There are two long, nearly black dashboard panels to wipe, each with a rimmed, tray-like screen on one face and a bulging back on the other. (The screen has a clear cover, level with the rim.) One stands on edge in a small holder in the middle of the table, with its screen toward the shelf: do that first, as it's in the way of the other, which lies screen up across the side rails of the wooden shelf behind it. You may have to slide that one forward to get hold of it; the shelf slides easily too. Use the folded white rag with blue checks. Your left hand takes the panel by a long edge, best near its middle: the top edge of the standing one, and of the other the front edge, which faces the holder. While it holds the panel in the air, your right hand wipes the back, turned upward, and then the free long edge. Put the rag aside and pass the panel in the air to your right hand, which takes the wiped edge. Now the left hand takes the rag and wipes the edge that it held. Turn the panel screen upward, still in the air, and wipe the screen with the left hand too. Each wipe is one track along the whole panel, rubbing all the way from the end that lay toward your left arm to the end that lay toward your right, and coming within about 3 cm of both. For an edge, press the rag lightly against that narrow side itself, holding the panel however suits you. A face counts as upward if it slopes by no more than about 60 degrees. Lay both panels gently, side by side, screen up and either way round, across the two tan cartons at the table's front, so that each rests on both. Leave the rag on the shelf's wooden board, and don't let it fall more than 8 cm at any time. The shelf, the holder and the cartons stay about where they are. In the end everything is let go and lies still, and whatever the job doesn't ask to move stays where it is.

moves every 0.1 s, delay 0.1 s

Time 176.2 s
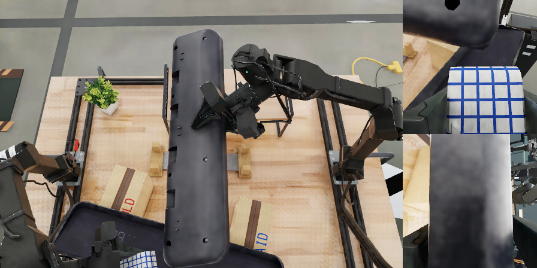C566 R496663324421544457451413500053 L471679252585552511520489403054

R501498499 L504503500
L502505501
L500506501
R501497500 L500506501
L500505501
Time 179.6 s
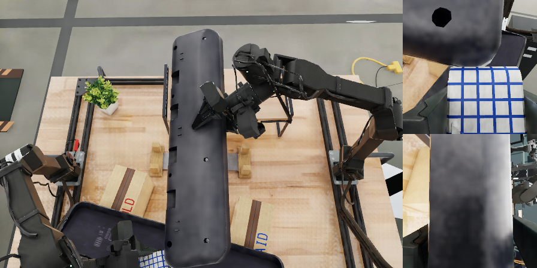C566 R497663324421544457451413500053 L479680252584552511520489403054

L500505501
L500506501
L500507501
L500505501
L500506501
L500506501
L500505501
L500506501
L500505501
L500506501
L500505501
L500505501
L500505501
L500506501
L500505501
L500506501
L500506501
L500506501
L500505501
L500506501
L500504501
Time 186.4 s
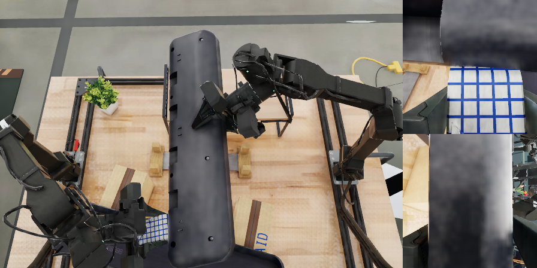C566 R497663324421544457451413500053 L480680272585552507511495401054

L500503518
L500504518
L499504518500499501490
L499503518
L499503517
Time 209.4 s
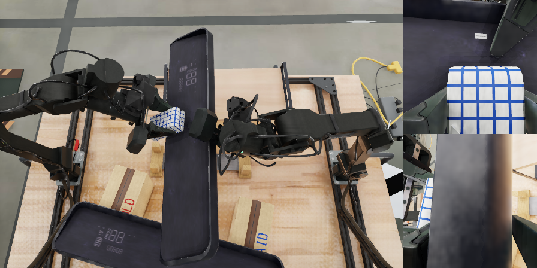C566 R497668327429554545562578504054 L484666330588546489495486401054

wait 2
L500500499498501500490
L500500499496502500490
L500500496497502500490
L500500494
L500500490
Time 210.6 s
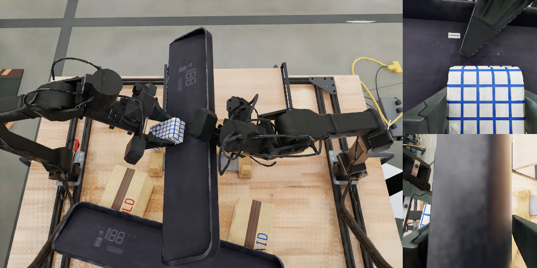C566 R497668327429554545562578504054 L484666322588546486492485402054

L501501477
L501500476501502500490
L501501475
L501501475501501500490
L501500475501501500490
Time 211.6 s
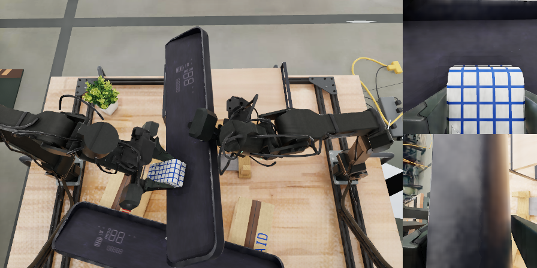C566 R497668327429554545563578504053 L485667295586547482484491402054

L501501475501501500490
L502500475501502499490
L502501474
L502501475501501500490
L501500475502501500490
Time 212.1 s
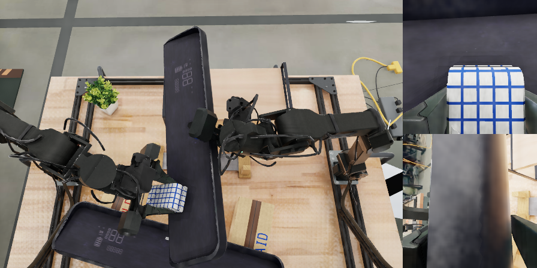C566 R497668327429554545563578504053 L486667283586547480482492402054

L502500475
L502501475501501500490
L502501475501502500490
L502501475
L502500475501501500490
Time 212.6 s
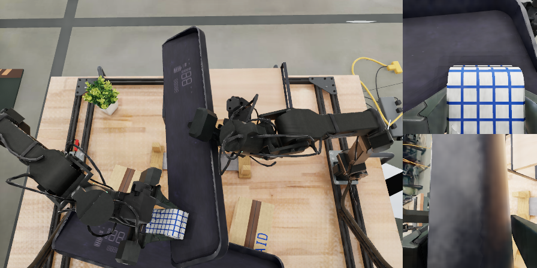C566 R497668327429554545563578504053 L486668270585548479479495402054

L502501475501501500490
L502501475501502499490
L502500475
L503501474501502500490
L502500477
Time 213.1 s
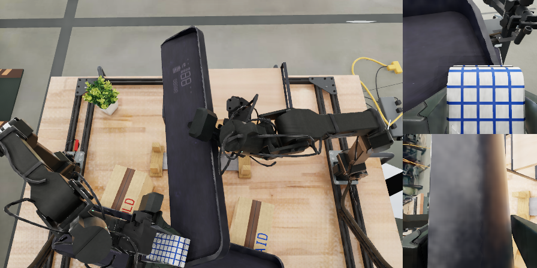C566 R497668327429554545562578504054 L487669257585548478476497403054

L501501480501501500490
L501500487
L501500491
L501500497
hold
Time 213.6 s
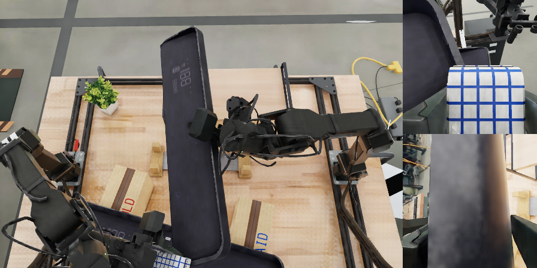C566 R497668327429554545562578504054 L488670250585548477475498403054

hold
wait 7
L501500498
L501501495
L501500491
L501500488
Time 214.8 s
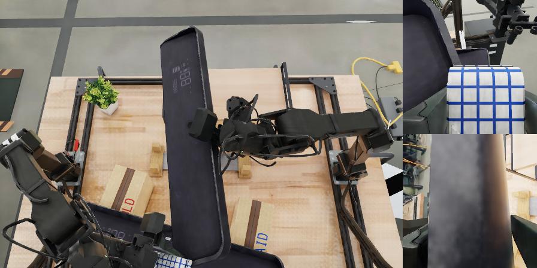C566 R497668327429554545562578504054 L488670249585548478475498403054

R503499499 L497495489
R506498500500501501490 L494492490
R517497499499501505490 L493490494
R528497498499502508490 L493490497
R540495497500502511490 L498494502
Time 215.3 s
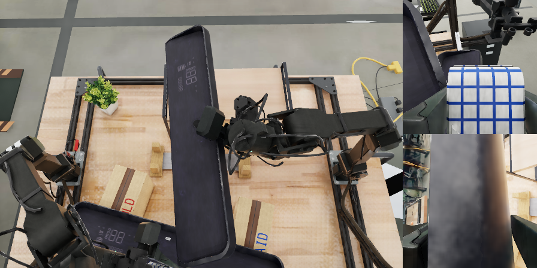C566 R501667327427551546559581503054 L486667244585548477475499403054

R549493498500503514490 L502498505501499501490
R553492497500503515490 L511502520503497503490
R554492497500503515490 L517502532504495504490
R553492497500503515490 L524505548505493505490
R552493498499503515490 L527505556505492506490
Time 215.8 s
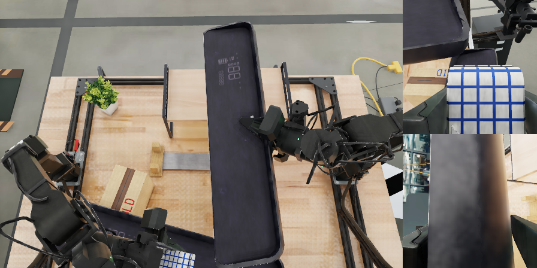C566 R526662326419531550536593500054 L491667254584553484481501402054

R543494499499503512490 L526508563504492507490
R534495498500502510490 L523508565503492507490
R520498498501501505490 L520511565503493508490
R509501498501500502490 L518511565502493507490
R502502499 L516513565501493507490
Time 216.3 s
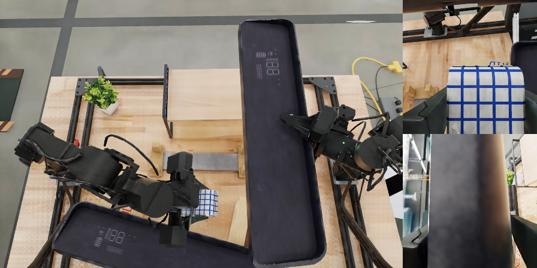C566 R543658325416516553517598498054 L503671287577563499495506400054

R500502499 L515515565501493507490
R499502499 L513518565500493507490
R499502499 L512520566500493506490
R499502499 L510522565499494506490
R499502499 L510523564498494506490
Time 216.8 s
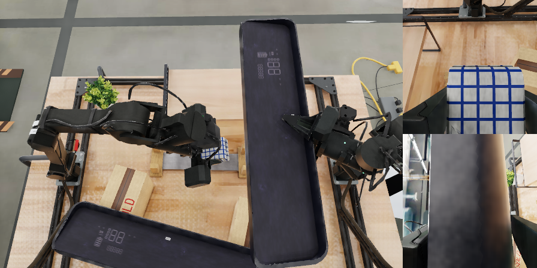C566 R544658325416515553517599498054 L510680321569572509507505400054

R499502499 L508525564498494505490
R499502499 L506525563497494505490
L504527563497494504490
L502528563497493504490
L503531558496494505490
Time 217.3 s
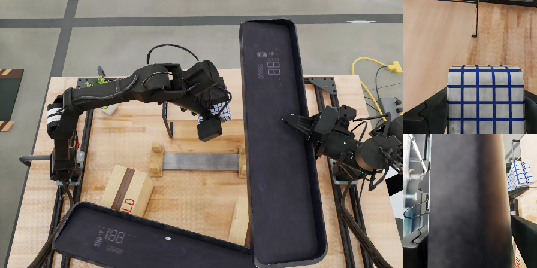C566 R544658325416515553517599499054 L513694357561579513520501402054

L504536553496495507490
L509538538496497508490
L513539526496498509490
L512533511497499507490
L508526505498500505490
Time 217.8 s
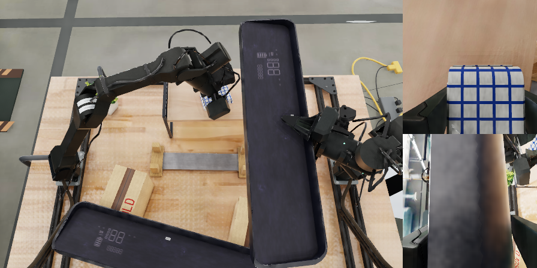C566 R544658325416515553517599499054 L516712374549586511526498403054

L504515501500500502523
L502507500500500500523
L501503500500500500518
hold
hold
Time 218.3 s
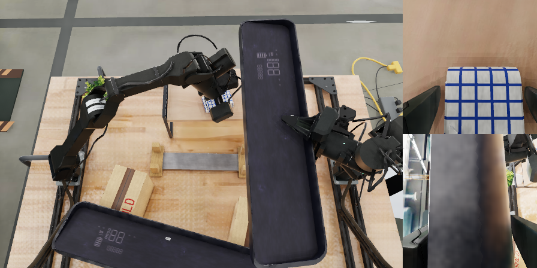C566 R544658325416515553517598499054 L517718375547588510526498403076

hold
hold
L498494499500500498500
L496488498
L491477497501500495500
L487468497502500493500
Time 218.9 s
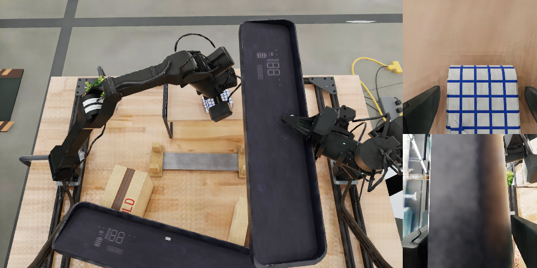C566 R544658325416515553517598499054 L516715374549587511526498403076

L479458497503499491500
L474454496503499491500
L467451495502498491505
L462448496502497491505
R500500499 L457450494503496491500
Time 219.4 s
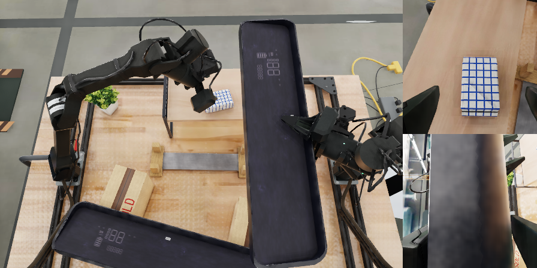C566 R544658325416515553517598499054 L504692373561578516527498404079

R499501498 L455453493503496491500
R495505488499494500490 L451457490503497491500
R491508478498489501490 L449459489503497491500
R486513460498481502490 L447464485503496491500
R484517448498476502490 L446466483503496491500
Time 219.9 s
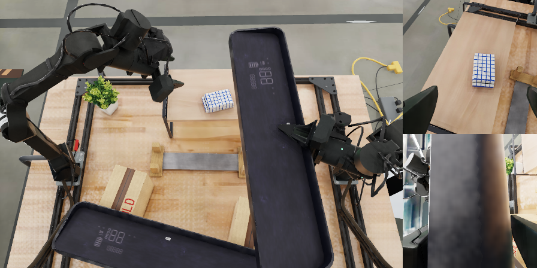C566 R541661318411516543517599499054 L481668369571566524533499406080

R486518441499473504490 L444471481503496491500
R489518437499471505490 L443475480504497490500
R483516443499473504490 L450481481504497491500
R476514449499474503490 L457486482503498493500
R461514463499477502490 L472492488502498496500
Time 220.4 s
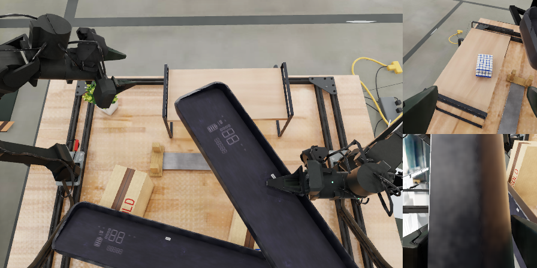C566 R533671290401512499512599503054 L454654359579552533539499408080

R451514474499479501490 L483496493501499497500
R444516488499479500490 L494500497
R441518497499479501490 L497500499
R445522509500479502490
R450525518500479502490
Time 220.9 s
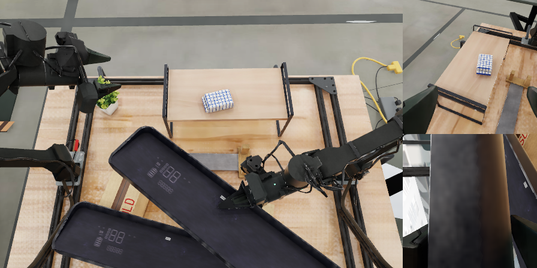C566 R507682282408513463512599505054 L448653357580549534540499408080

R460528529499479502490
R467530536499480503490
R479532533499483503490
R486531529500487503490
R494527517500492502490
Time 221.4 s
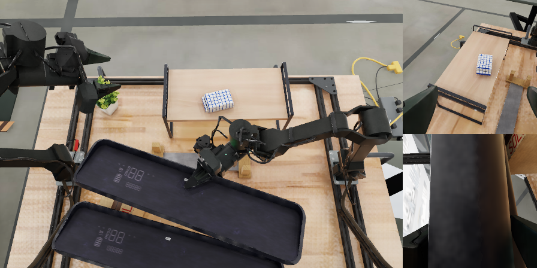C566 R489699298423509436509600504054 L448653357580549534540499408080

R498524508500495501490
R500516501
R501510500
R501504499
hold
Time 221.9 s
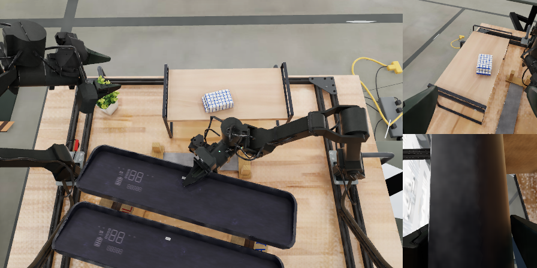C566 R488708301427508432508600504054 L448653357580549534540499408080

R500498499
R500497500
R501497500
hold
R500498499
R500498499
R501497499
R501498500
R501499500
R501500499
R501503499
R500505500
R500506498500499501490
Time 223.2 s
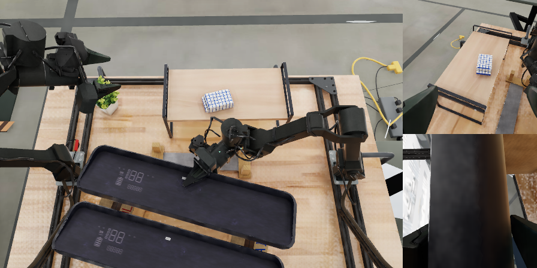C566 R488710301427508432508600504054 L448653357580549534540499408080

R500508498
R501507499
R501506499500499501490
R501504499
R501504499
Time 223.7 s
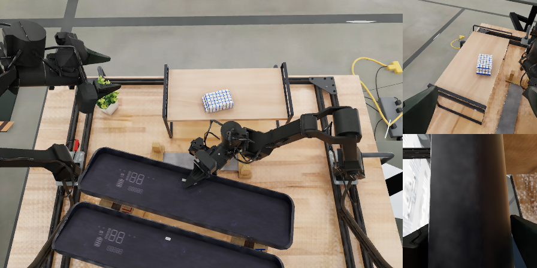C566 R488713301427507432506600504054 L448653357580549534540499408080

R501502499
hold
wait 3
R501502499
R501503500
R501504499
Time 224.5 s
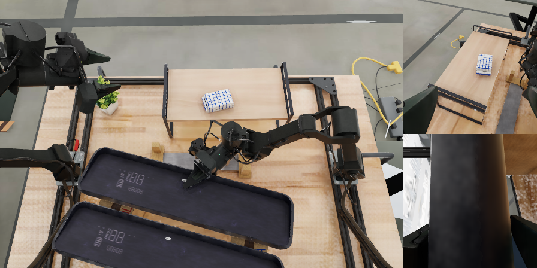C566 R488714301427507432505600505054 L448653357580549534540499408080

R501504499
R501503499
R501502499
R500503500
R500503500
R500502500
hold
hold
hold
hold
R501502499
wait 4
R500502500
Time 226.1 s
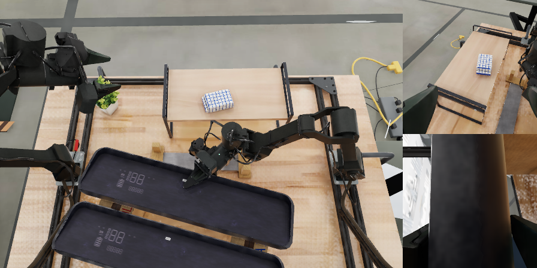C566 R488714301427506431504600504053 L448653357580549534540499408080

R500502500
R500502500
R503503502500501500528
R505502504500503500528
R513502510500507500521
R519499517500511500500
R526499524500514500500
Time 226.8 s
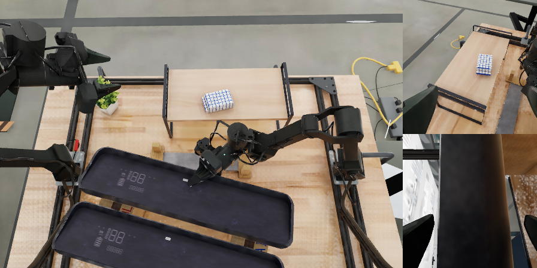C566 R492715303424506435505600504080 L448653357580549534540499408080

R531499527501517500500
R529492527504515501500
R525485524507512502500
R520473519512507502500
R517467515515505502500
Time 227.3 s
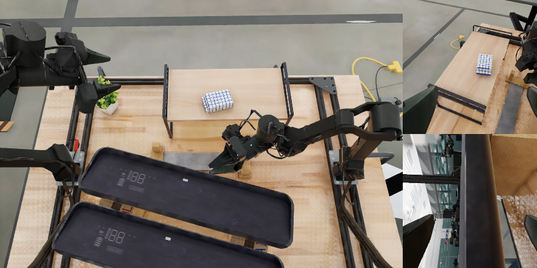C566 R506710316411508455504599511080 L448653357580549534540499408080

R519462511517502502500
R522461508518500502500
R524466507516500502500
R525470504514499502500
R519480502510499501500
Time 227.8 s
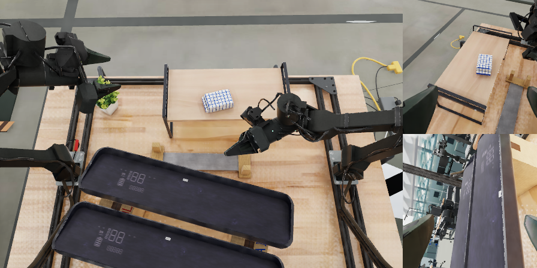C566 R516693321410518460501593538080 L448653357580549534540499408080

R513487501506500500500
R506493501
R501497501
hold
hold
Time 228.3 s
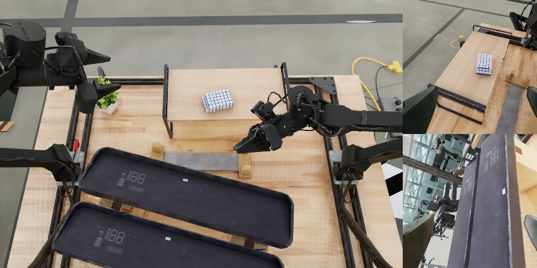C566 R521688321410520460501590545080 L448653357580549534540499408080

hold
hold
hold
hold
hold
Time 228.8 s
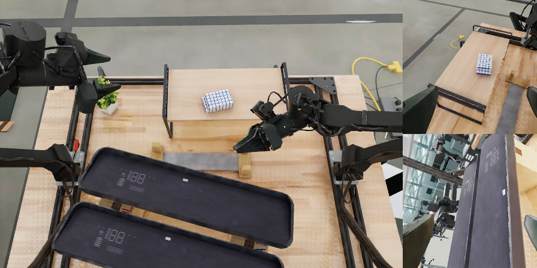C566 R521688321410520461501589545080 L448653357580549534540499408080

hold
hold
hold
hold
hold
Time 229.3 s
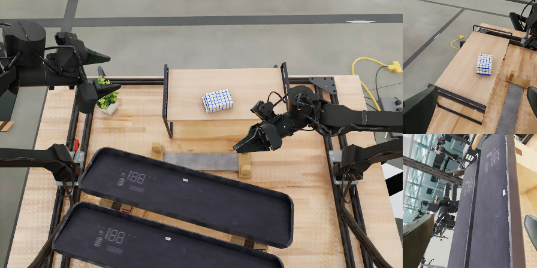C566 R521688321410520461500589545080 L448653357580549534540499408080

done
